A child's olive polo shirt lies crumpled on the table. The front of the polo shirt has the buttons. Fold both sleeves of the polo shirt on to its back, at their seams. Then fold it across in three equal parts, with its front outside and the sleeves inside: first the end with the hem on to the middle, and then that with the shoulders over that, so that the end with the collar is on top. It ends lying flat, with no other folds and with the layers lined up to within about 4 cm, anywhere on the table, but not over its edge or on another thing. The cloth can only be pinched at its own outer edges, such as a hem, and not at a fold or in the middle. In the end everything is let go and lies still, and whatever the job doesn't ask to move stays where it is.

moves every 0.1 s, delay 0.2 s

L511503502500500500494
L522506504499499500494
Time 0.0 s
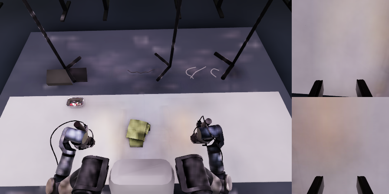C558 R584798346498599513600502499045e590757279 L399795339496600507599503510045e389751276

L539509508e499500520
L548511511499500500500e502503528
L554513512499501499500
L556514513499500499500
L558514513498500499500e516507540
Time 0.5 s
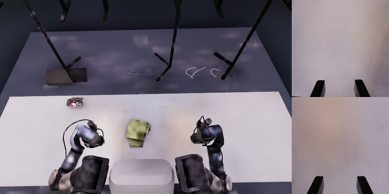C558 R584798346498599513600502499045e590757279 L419800343496600505599503513040e392753285

L557513513498500499500e519506541
L555513513
L557513512499500499500
L555513511
L551512512499499499500e530501532
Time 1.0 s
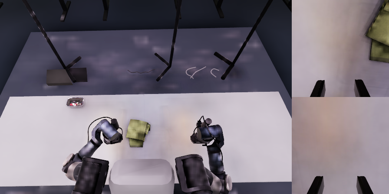C558 R584798346498599513600502499045e590757279 L448808349498600502599502516040e403758303

L538509508e518495528
L525505507
L512502503
L504500501e501497506
Le498497504
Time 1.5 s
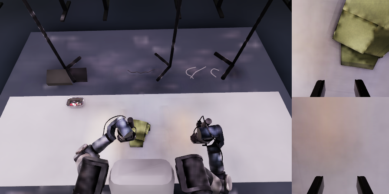C558 R584798346498599513600502499045e590757279 L464812353499600501599501517040e414759313

hold
hold
hold
L501512502
L501524503
L501534501498500501500
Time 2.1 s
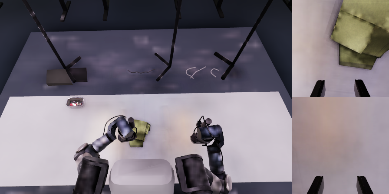C558 R584798346498599513600502499045e590757279 L465814354499600502599501516040e414759314

L500538500e503500503
L500534500e501499503
L498527501
L500515500
L501505498
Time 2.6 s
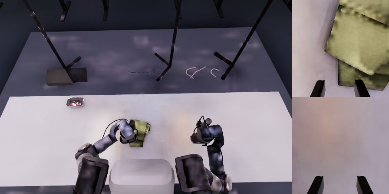C558 R584798346498599513600502499045e590757279 L465830356498600500599502517040e416760314

hold
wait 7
L500502500
L500503500
L500503500
L500502500
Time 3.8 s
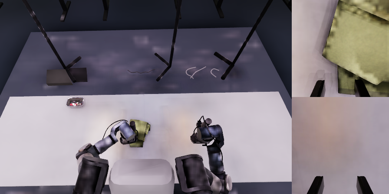C558 R584798346498599513600502499045e590757279 L465832355498600500599502516040e417760314

L500502500
L500502500
L500503500
L500503500
L500500500
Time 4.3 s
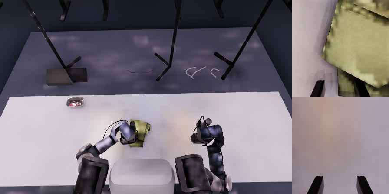C558 R584798346498599513600502499045e590757279 L465833355498600500599502516040e417760313

hold
hold
L499498500
L499497500
L499498500
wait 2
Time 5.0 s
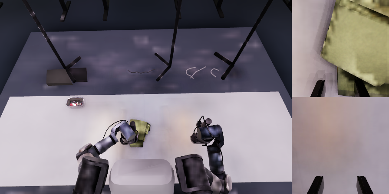C558 R584798346498599513600502499045e590757279 L466833355498600500599502516039e417760313

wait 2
L500500501500500500461
L500500501500500500461
L500500501500500500476
L500500501500500500490
L500500501500500500490
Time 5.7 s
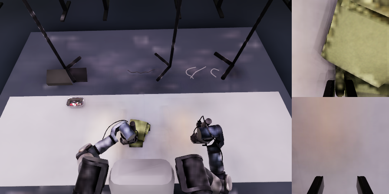C558 R584798346498599513600502499045e590757279 L465833355498600500599502516012e417760314

L501499500500500500490
L501499500
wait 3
L503486502500500499490
L506471504499499498490
L510455510499498497490
L513445512499497497490
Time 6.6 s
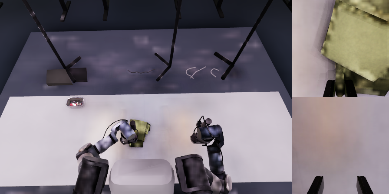C558 R584798346498599513600502499045e590757279 L467827355500600498599501517012e417759316

L518441516498495493490
L522441516496493489490e501478528
L523442517496492489490e500474530
L520442520496492491490
L521442518496492489490
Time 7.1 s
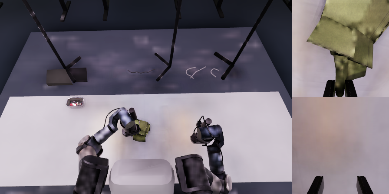C558 R584798346498599513600502499045e590757279 L476798362514599492595489528012e419751326

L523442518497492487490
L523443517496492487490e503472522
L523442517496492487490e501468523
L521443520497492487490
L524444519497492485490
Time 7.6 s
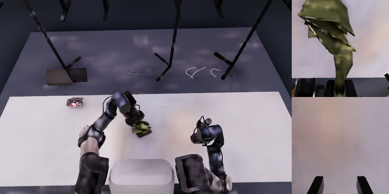C558 R584798346498599513600502499045e590757279 L488768370537592488585471543012e422739338

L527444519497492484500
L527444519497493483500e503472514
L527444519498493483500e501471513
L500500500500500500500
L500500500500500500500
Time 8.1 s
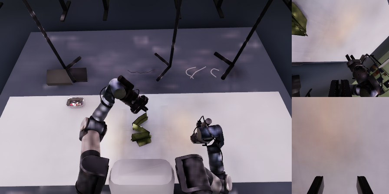C558 R584798346498599513600502499045e590757279 L501738380564576490567451556000e425729344

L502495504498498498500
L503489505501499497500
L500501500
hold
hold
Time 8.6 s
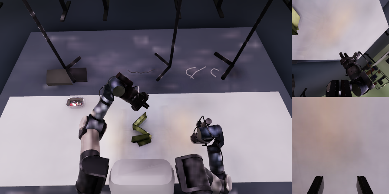C558 R584798346498599513600502499045e590757279 L501738380564576490567451556000e425726345

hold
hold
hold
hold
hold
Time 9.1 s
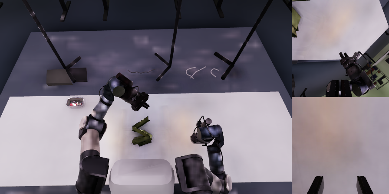C558 R584798346498599513600502499045e590757279 L501738380564576490567451556000e425726345

hold
hold
hold
hold
hold
